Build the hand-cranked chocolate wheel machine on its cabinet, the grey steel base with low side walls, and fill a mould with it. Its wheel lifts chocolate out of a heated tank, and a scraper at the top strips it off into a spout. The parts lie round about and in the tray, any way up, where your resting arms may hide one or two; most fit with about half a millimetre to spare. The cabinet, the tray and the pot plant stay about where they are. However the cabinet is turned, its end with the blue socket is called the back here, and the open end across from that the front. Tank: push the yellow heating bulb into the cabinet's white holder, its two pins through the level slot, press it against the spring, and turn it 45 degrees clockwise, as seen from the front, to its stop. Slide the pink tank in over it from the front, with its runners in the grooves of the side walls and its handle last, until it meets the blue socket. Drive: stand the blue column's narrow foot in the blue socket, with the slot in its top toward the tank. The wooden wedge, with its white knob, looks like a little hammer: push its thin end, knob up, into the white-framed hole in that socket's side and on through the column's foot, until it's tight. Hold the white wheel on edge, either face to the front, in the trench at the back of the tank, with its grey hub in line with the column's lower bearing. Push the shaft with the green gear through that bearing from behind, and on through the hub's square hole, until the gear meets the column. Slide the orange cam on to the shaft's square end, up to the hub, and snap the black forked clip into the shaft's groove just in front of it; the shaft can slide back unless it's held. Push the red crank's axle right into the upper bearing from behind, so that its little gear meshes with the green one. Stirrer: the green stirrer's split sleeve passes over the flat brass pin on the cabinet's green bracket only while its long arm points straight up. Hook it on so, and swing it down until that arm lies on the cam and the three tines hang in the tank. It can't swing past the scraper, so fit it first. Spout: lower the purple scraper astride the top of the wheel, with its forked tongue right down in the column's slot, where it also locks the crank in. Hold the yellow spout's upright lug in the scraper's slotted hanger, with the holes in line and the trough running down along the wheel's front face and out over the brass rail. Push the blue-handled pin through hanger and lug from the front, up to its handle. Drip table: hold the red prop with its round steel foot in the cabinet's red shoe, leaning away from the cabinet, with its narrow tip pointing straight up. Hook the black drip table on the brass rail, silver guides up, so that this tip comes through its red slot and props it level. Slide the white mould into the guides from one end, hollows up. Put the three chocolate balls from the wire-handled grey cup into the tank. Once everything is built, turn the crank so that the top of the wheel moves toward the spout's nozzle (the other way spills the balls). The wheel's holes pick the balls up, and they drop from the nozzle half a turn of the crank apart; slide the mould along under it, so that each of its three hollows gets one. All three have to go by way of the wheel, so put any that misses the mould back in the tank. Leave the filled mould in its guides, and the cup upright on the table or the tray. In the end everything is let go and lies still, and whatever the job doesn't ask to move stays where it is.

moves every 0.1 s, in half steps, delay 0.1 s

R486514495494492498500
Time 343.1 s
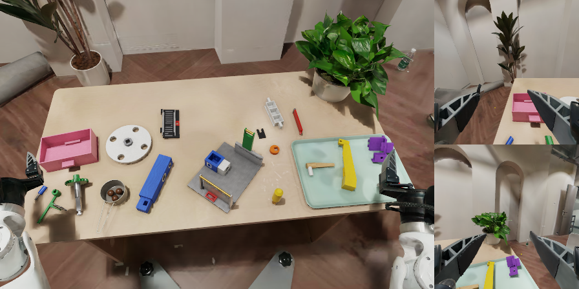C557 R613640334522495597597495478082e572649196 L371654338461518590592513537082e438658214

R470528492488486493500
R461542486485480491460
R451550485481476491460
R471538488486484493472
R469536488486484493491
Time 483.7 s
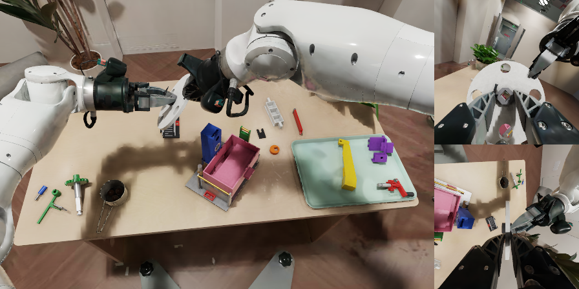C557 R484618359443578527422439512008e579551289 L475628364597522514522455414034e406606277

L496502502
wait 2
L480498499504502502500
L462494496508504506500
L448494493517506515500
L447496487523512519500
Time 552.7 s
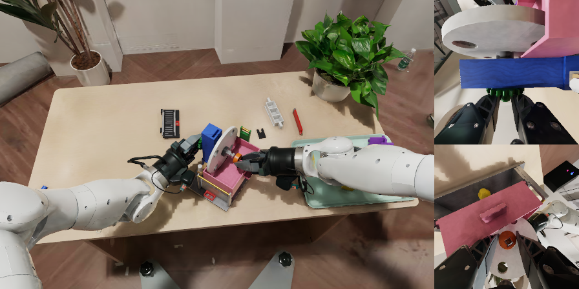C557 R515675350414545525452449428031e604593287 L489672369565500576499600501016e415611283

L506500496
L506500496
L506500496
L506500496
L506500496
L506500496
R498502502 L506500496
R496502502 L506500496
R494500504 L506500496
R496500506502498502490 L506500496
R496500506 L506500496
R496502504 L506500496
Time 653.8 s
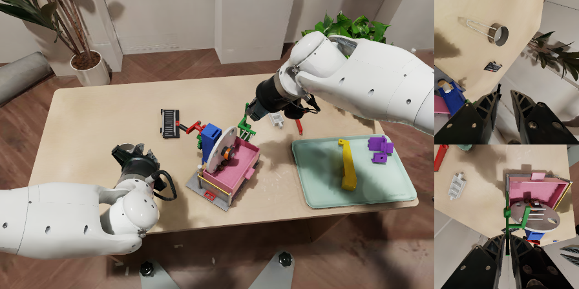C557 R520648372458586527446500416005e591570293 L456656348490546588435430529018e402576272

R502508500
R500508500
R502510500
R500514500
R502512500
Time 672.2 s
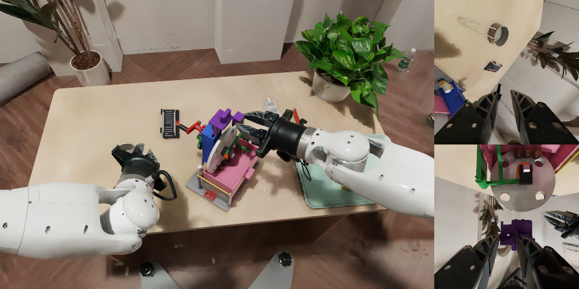C557 R514641360421525556443501418025e617599271 L456656348490546588435430529018e402576272

R498504500
hold
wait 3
R500504500
R500510502502500502490
R500510502
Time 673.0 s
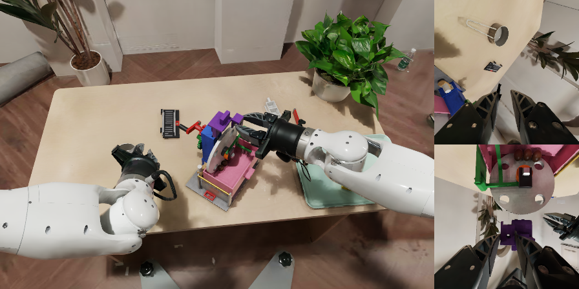C557 R514643360420524555444501417025e616599272 L456656348490546588435430529018e402576272

R500510500
R500504500
R502506500
R502504502
hold
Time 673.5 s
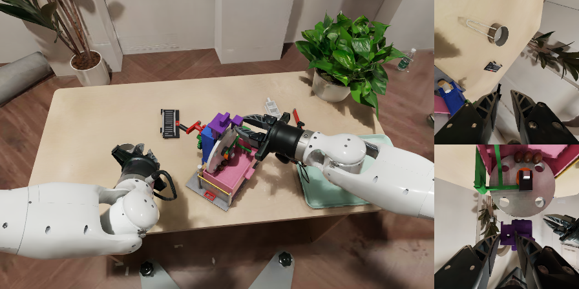C557 R514644360420524555444501417025e616600272 L456656348490546588435430529018e402576272

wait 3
R500500500
R500502500
R500504500
R500508498
R500508498
R500510500
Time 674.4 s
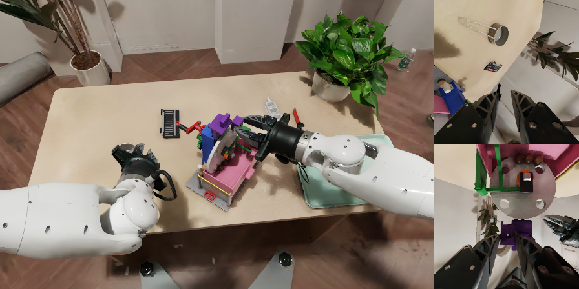C557 R514645360420524555444501417025e616600272 L456656348490546588435430529018e402576272

R500508500
R500508500
R500508500
R500508500
R500508500
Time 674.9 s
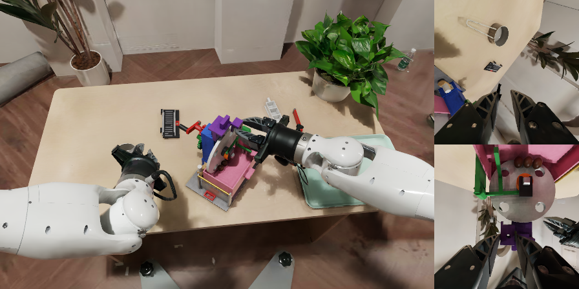C557 R514647360420524555444501417025e616601273 L456656348490546588435430529018e402576272

R502508502
R502512502
R500514500
R500512500
R500514500
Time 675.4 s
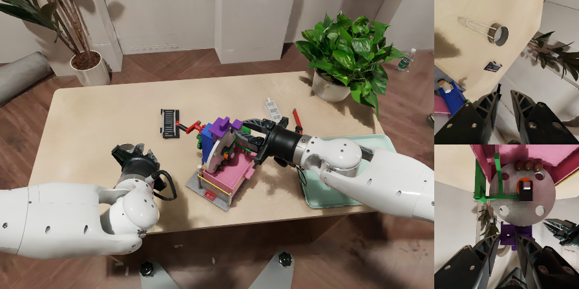C557 R514650360420524555444501417025e615602273 L456656348490546588435430529018e402576272

R500514500
R500512500
R500512500
R500514500
R500514500
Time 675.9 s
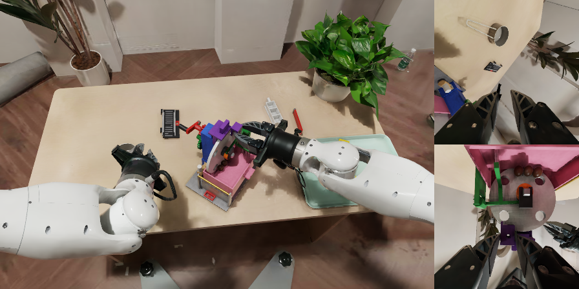C557 R514652360420524555444501417025e614603274 L456656348490546588435430529018e402576272

R500508500
R500504500
R500506500
R500506500
R500508500
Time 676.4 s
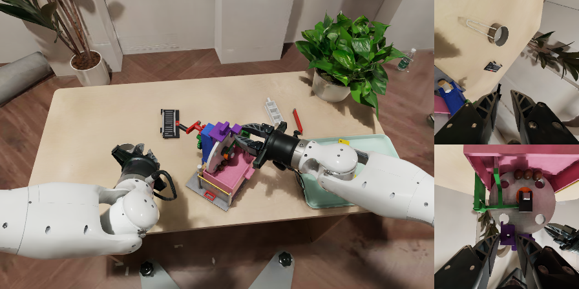C557 R514654360420523555444501417025e614603274 L456656348490546588435430529018e402576272

R502510500
R502508500
R500500500500500500490
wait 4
R502502500498500496490
hold
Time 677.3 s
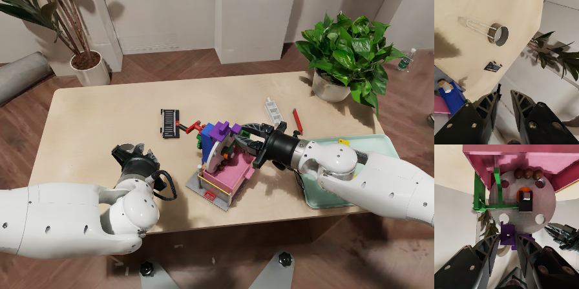C557 R514654360420523555444501417025e614604274 L456656348490546588435430529018e402576272

R502504500
R500502500
R500504502
R500506500
R500506500
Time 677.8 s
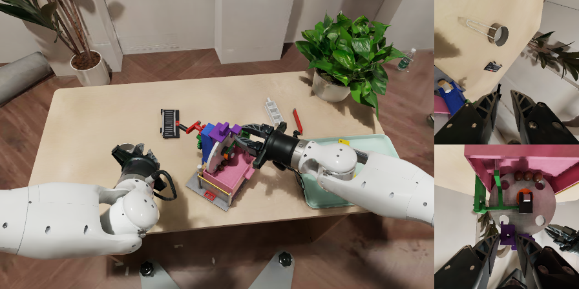C557 R514655360420524555444502417025e614603274 L456656348490546588435430529018e402576272

R502506500
R502506500
R502506500
R502506500
R502506500
R502506500
R502506500
R502506500
R502506500498500500514
R502506500498500500513
R500504500498500498510
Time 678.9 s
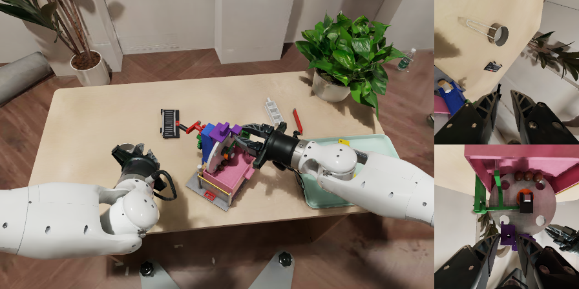C557 R514655360420524555444501417031e614604275 L456656348490546588435430529018e402576272

hold
R498494500
hold
R517492489
R533488478500502500500
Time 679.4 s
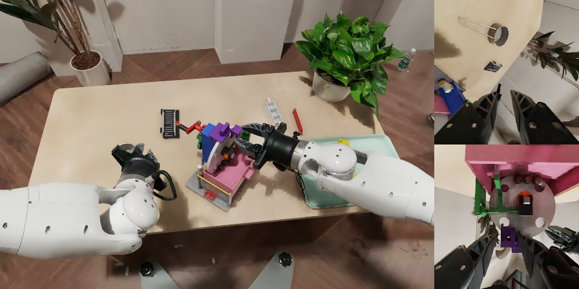C557 R515655360420525554444501417036e614603274 L456656348490546588435430529018e402576272

R550492477496510498500
R555496479490516495500
R562510498488520493486
R565522518488520493486
R545520517492514496492
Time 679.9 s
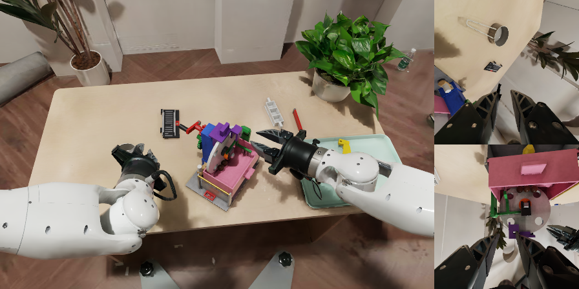C557 R527656357427531561435498424027e620600265 L456656348490546588435430529018e402576272

R543522523492514494500
R550532531488518493500
R556534538490520493500
R552536535491520491500
R552540535487520491500
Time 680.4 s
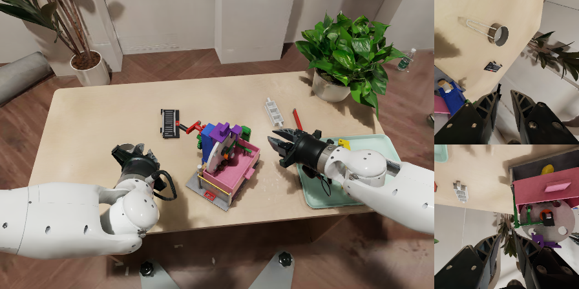C557 R540662364440540569424496436023e620600264 L456656348490546588435430529018e402576272

R550540535486520493500
R531522522494512496500e496514502
R529524522494512496500e496516504
R544538531488518495500
R550542537486520493500
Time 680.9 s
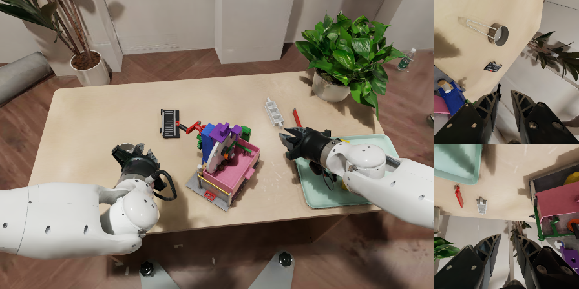C557 R550670372453549573414495448023e619602266 L456656348490546588435430529018e402576272

R529522524492510496500
R527524522494510496500
R542534533490518493500
R548540539486520493500
R527522524492512496500
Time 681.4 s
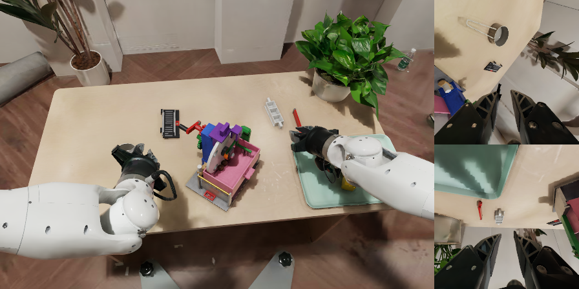C557 R561679380466558574408495462023e616604271 L456656348490546588435430529018e402576272

R527522524494512496500
R538536532490516495500
R542538537488518493500
R521522519494510496500
R513516517496506498500
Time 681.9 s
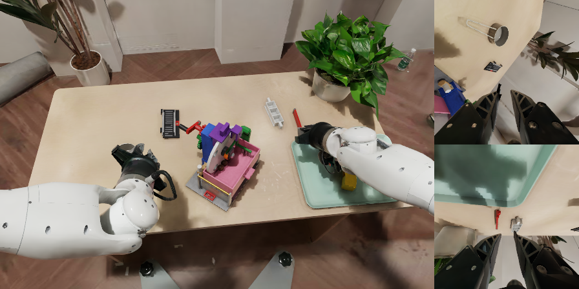C557 R569686387479565573403497475023e612607277 L456656348490546588435430529018e402576272

R519524519494510496500
R519524521494510496500
R511520517494508498500
R509514511496506498500
R501512510
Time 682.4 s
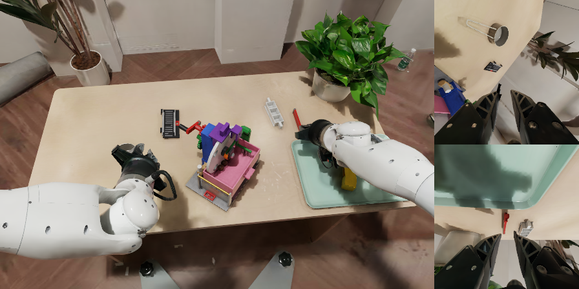C557 R573690392486568572402499482023e608609281 L456656348490546588435430529018e402576272

R501514508496504500500
R501514508496504500500
R499512510496504498500
R501514508496504498500
R500510508e490516505
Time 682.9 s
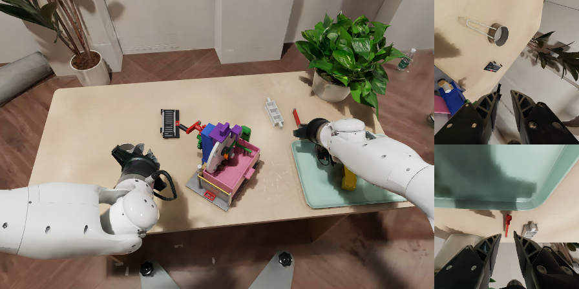C557 R574693395489570571401499486023e605610283 L456656348490546588435430529018e402576272

R502508504e494514500
R500506498
R500504496
hold
R502504498
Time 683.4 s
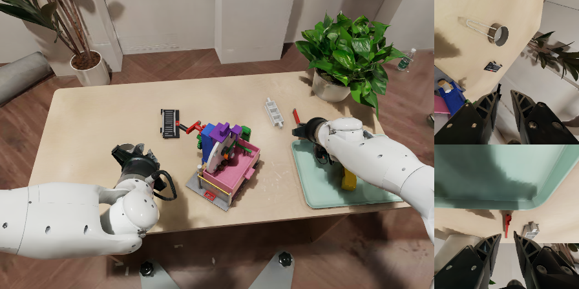C557 R573693396490570570401499486023e603612284 L456656348490546588435430529018e402576272

R502504498
hold
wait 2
R499514514500502498500
R498526526
R491520519
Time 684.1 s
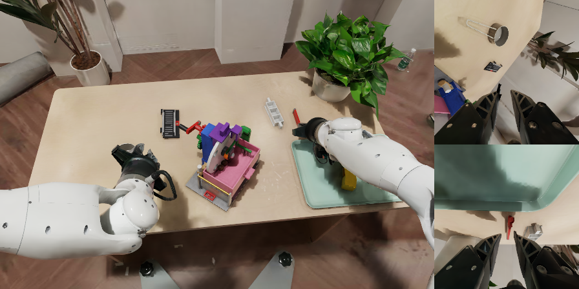C557 R574695397491571570401500487023e602613285 L456656348490546588435430529018e402576272

R495518516500502498500
R497518518
R493520516
R495516514
R495512510
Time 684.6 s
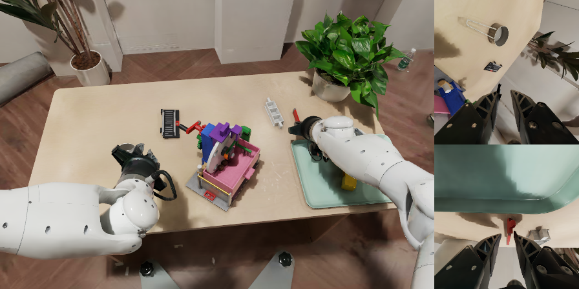C557 R573700402492570570401501488023e595616289 L456656348490546588435430529018e402576272

R496510508
R498510508
R497512510
R497512510
R496508506
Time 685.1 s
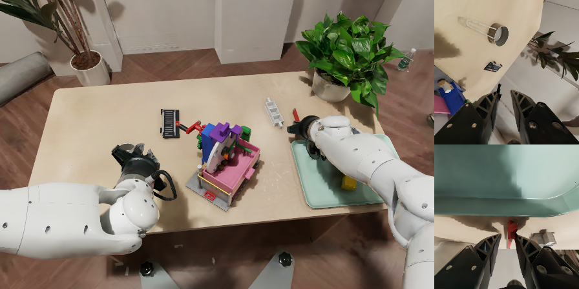C557 R573702404492571570401501488023e591618291 L456656348490546588435430529018e402576272

R498504502500500498477
R498502500500500498477
R498500500500500500491
hold
hold
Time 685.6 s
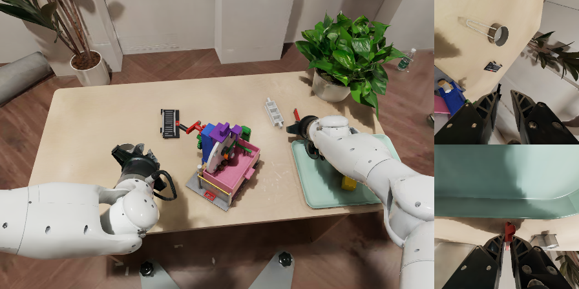C557 R573703405493571571401502488004e590618291 L456656348490546588435430529019e402576272

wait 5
R498480500500502506496 L510488503493496490500
R498458500497506512496 L520476505485492479500
R496436498499512522496 L527460512484490473500
R488426493500516530496 L529460512482490471500
R479432483498516534496 L529456516484490471500
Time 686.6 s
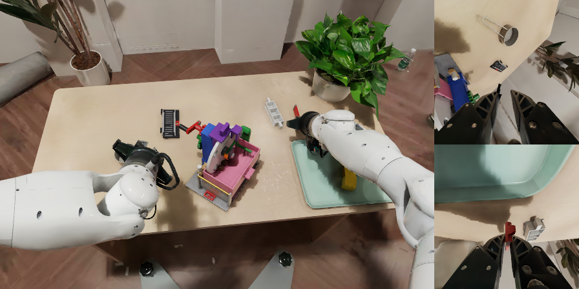C557 R570695403488571569401488494004e595615289 L459652349493558581423445533019e401573269

R473436478498516534496 L529458516484488471500
R485462487499510518496 L517472513493494484500
R483466483499510518496 L515470513493494486500
R472456474496514530496 L522470507481490477500
R483466483499508520496 L517470513491494483500
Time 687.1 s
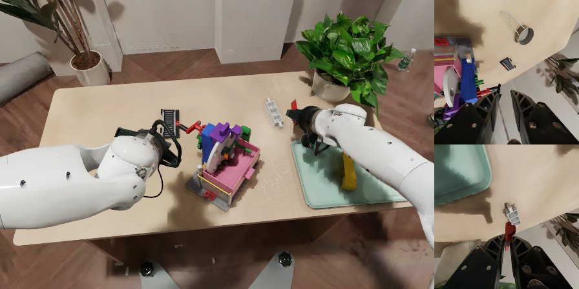C557 R563682398478569570407464507004e604612283 L465645350500571571411468532019e401570267

R485468483499510518496 L517472513493494484500
R474458474496516528496 L526472508484490475500
R479468483499508518496 L517472513491494485500
R483468483499510518496 L515472513491494485500
R472458474496516530496 L526470508484490475500e502502504
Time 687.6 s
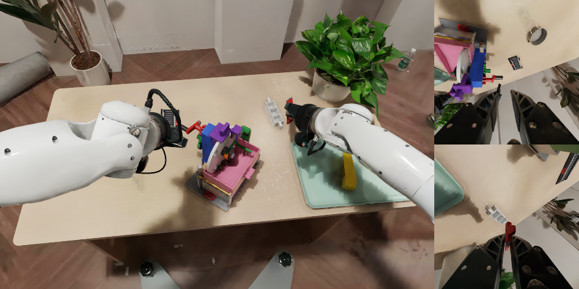C557 R557673393472565571417446516004e609611278 L470639352508577563405487528019e402568267

R479468483499508520496 L517472513493494484500e500504504
R483472481499510518496e511508481 L517476511491494483500
R472458474496516528496e514508475 L524472507482490475500
R477472479497508520496 L515474511489494485500
R481472481497508518496 L515474511491494485500
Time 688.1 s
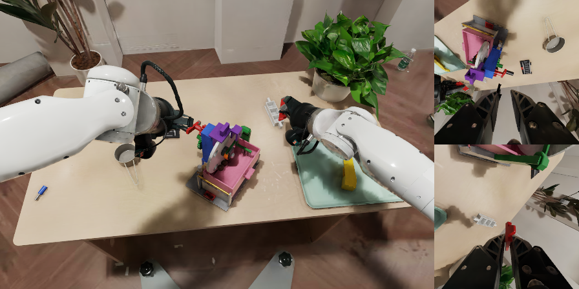C557 R549664387465560572434430526004e612612274 L476633354519583553403508521019e403568269

R472458474496516528496 L528470508484490475500
R460448467498516534496 L529460514482488471500
R462452466496516534496 L527460514482490473500
R464452468496516532496 L527462514482490473500
R460450467498514532496 L529462514482488471500
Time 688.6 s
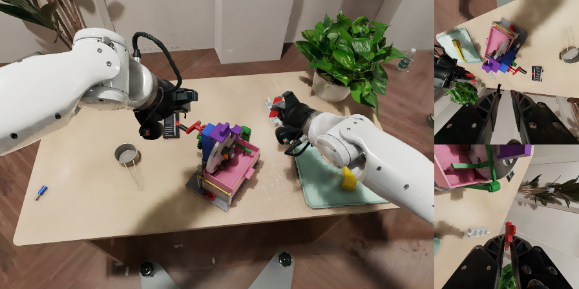C557 R540653380460552576460416537005e615612270 L482625356534584542406533509019e405566271

R460450467498516534496 L529464514482488471500
R462450468496516534496 L529464514482488473500
R458450467496514534496 L529464514480488473500e511510519
R458450469498516534496 L529466512480490473500e511514519
R456452469496514534496e488532499 L531466514482490471500
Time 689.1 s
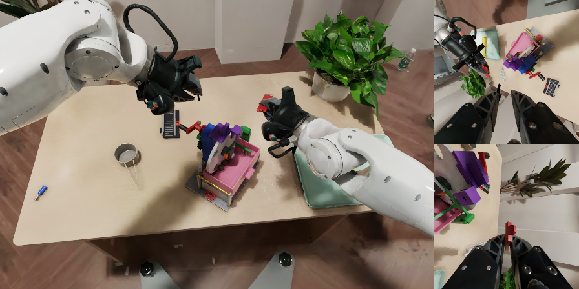C557 R530639372458541581495410543005e615614267 L490616358552580531418557490019e408566275

R454452469496514534496e482538503 L529466514482488473500
R454452471496516534496 L531470514480488473500
R454458473496512530496 L529474514484490475500
R467470484499506520496 L517486509489492485500
R472478494499506518496 L514502507489494485500
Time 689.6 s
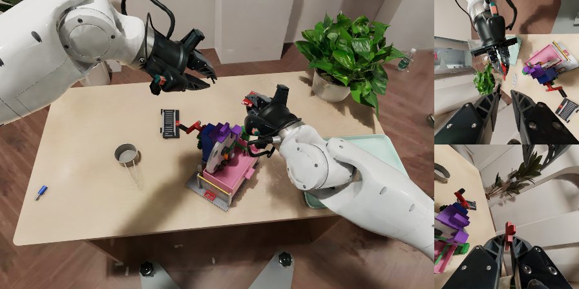C557 R520628365458532585526414545005e610622269 L498608361568570524436572473019e411568278

R474478500499510518496 L514514505489494483500
R470480498499508518496 L510518505489494485500
R474484498499504516496 L508512502491496487500
R488492499498502508496 L504506502496496494500
R496498508498504506496 L500508502496496496500
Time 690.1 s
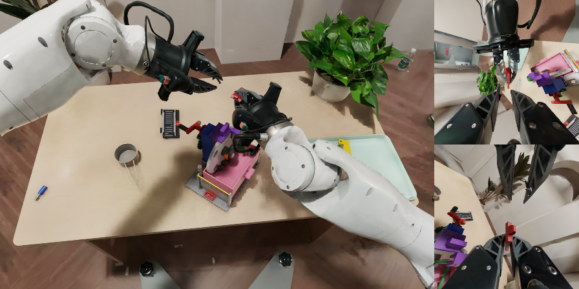C557 R513623365459527587540419544005e604629272 L501611362575563521446576464019e411572280

R495500514500504506496 L500510500494498494500
R495502516500504506496 L500512500495498492500
R495504516500504508496 L500512502495496492500
R495504516500504508496 L500512500495496492500
R497504512498504506496 L500512498494498494500
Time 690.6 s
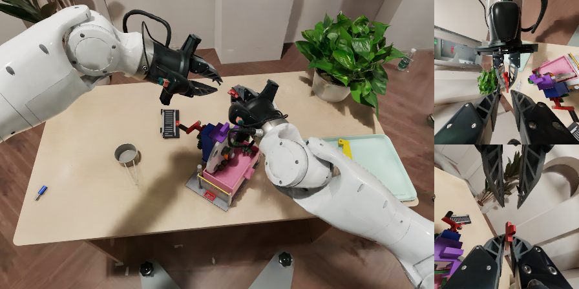C557 R512623368460525588546422543005e601631273 L501613362578559521452578459019e410574280

R500502508 L500508498
R502500504
R504500502 Le496510500
R504500502 Le496510500
R504500502
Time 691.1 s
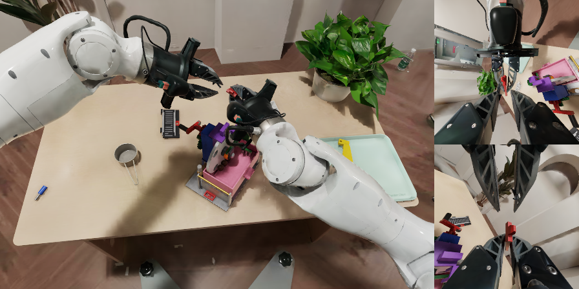C557 R511624369461525588548423543005e599633273 L501614362579558520454578457019e410575280

hold
hold
L512510507
L525518512500500502500
L524514507
L520512505
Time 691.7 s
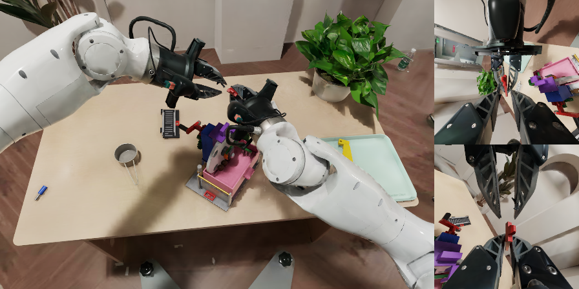C557 R511624369461525589548423543005e599633273 L504616363579558520453577457019e411576282

L518514505500502502500
L520516501
L516514503
L510512501
L510510501
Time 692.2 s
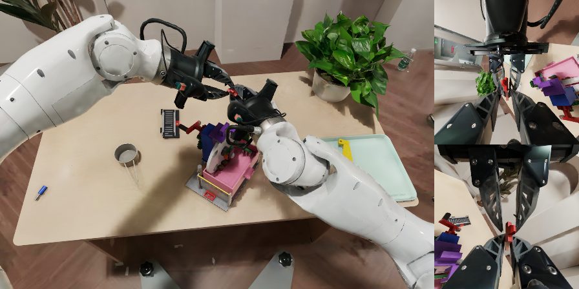C557 R511624369461525589548423543005e599633273 L508619364578559519452577458019e414577284

L512510501
L514512501
L512512503
L508508500498500502481
L502504498498500502481
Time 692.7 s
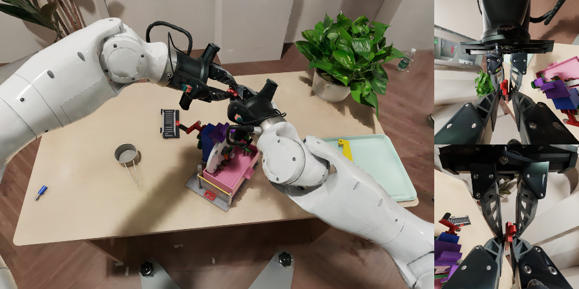C557 R511624369461525589548423543005e599633273 L510620365578559519452577458012e416577286

L502502498500500500494
hold
hold
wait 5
R498500500500500500514
R498500500500500500513
